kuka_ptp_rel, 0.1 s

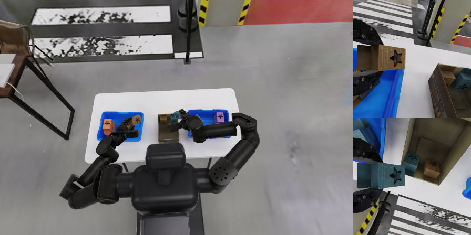R joints -88 -48 111 -133 1 68 25, 501 -121 207, 65 14 -75, 68 33 66, 50. L joints 7 50 -17 -124 -31 28 -28, 487 237 158, 77 -26 -58, -63 -16 -76, 50. Camera -140 -38 1397, 46 -3 -89, -5 -100 1

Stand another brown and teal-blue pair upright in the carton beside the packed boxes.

R: PTP_REL {A1 -2.27, A2 2.20, A3 2.80, A4 0.83, A5 3.10, A6 -0.82, A7 3.92}
R: GRIP(45.6)
L: PTP_REL {A1 -1.18, A2 1.00, A3 -1.38, A4 -0.02, A5 -1.82, A6 -0.34, A7 -1.06}
L: GRIP(45.5)
